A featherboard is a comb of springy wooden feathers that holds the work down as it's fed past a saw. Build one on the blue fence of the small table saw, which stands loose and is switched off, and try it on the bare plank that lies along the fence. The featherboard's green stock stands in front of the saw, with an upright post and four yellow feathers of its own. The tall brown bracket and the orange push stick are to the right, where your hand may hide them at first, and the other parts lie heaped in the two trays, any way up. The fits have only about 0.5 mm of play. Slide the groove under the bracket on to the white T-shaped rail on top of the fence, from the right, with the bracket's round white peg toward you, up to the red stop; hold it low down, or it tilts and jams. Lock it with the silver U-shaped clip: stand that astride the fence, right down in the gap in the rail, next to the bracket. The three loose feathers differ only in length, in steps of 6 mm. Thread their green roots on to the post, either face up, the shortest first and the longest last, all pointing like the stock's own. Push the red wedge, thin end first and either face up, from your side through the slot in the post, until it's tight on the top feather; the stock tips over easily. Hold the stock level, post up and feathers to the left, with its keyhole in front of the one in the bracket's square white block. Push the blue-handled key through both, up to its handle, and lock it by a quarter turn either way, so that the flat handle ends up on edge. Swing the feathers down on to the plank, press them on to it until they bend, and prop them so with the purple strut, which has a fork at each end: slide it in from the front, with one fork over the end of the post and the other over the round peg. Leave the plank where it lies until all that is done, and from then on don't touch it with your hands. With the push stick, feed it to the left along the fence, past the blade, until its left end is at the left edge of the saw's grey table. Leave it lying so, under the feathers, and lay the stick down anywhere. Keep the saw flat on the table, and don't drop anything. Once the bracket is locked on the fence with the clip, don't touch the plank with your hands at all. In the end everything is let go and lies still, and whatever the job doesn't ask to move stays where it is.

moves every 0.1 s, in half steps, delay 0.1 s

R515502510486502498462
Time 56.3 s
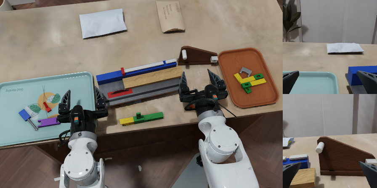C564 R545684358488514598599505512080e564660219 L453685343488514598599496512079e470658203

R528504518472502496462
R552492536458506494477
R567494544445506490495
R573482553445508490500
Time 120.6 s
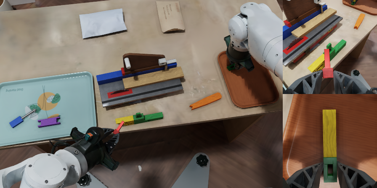C564 R585706376516598507542500409017e586613300 L481676304548565559578499438014e393601222

R498500502500500500484
R498500500500500500484
hold
hold
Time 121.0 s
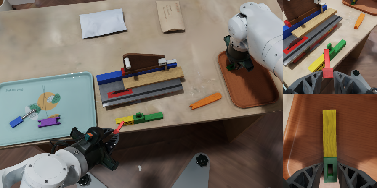C564 R584706376516598507542500409017e586613300 L481676304548565559578499438014e393601222

hold
hold
R502480500
R502458500500498500490
R480446485502474502490
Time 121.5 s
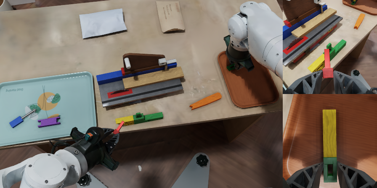C564 R584704376516598506542499409017e589612300 L481676304548565559578499438014e393601222

R456448466502452502490
R439458445502436500490e575490458
R430464438502426500490e562496460
R423470432500424502490
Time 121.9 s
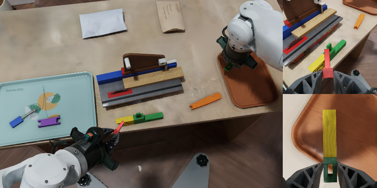C564 R576694368513598513572500431017e602608294 L481676304548565559578499438014e393601222

R426470435502426502490
R428468435502426502490
R432466436502426500490
R428470439502426500490
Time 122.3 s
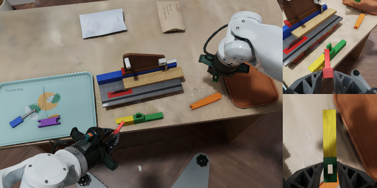C564 R559687353502598518599501486017e610605288 L481676304548565559578499438014e393601222

R428474441502426500490
R423480443500424500490
R423484447500426500490
R416490452502426500490
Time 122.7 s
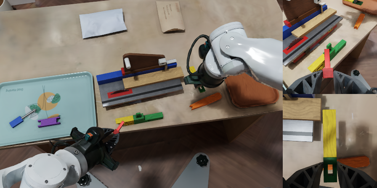C564 R545683342493598517594501534017e611603288 L481676304548565559578499438014e393601222

R413494455502426502490
R407502457500426502490
R411506461500426498490e437420558
R418510468503424496490e426434554
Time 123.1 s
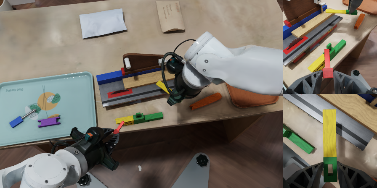C564 R526682333482598511562502579017e604599294 L481676304548565559578499438014e393601222

R419512476503426496490
R415514472501428496490
R409514473502428498490
R428512480502440498490
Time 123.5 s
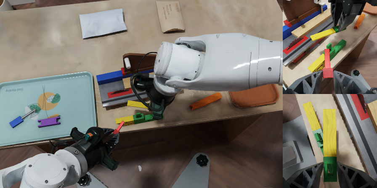C564 R507685326479598501511501599017e588590304 L481676304548565559578499438014e393601222

R447510486502454498490e419458517
R476506497502476498490e452470507
R499502504503494496490
R503500505
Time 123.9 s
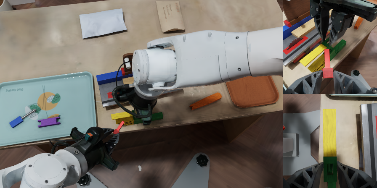C564 R497686323480598497483500599017e574584307 L481676304548565559578499438014e393601222

hold
hold
R502504500501498496490
R504508501501496494490
R502508502
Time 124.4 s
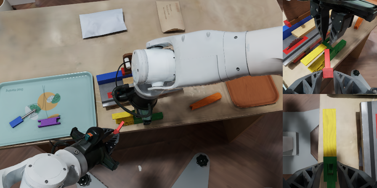C564 R498687324482598497483500599017e574583307 L481676304548565559578499438014e393601222

R502508502
R502510500e488490500
R500512498e486488500
R503508505
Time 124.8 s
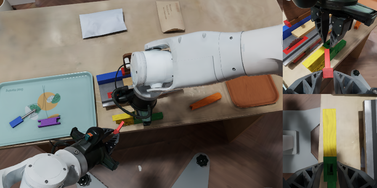C564 R498688324482598496482500598017e572583307 L481676304548565559578499438014e393601222

R504510503
R504510499
R505510497
R505510495
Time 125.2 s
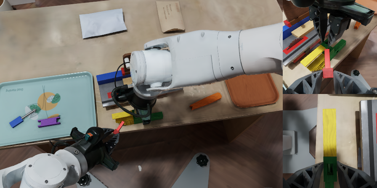C564 R497688325482598497482499598017e571582307 L481676304548565559578499438014e393601222

R505510493
R505510493
R505510493
R505510493
R505510493
R505510493
R505510493
R505510493
R505510493
R505510493
R505496493
R505482493498500500490
R503484496
R500492502
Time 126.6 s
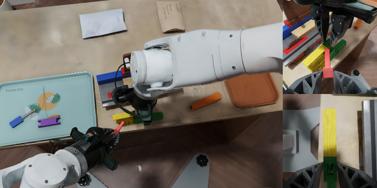C564 R498687324482598497482500598017e571581307 L481676304548565559578499438014e393601222

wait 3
R500502500
R500506500
R500510500
R500510502
R500512500e488494500
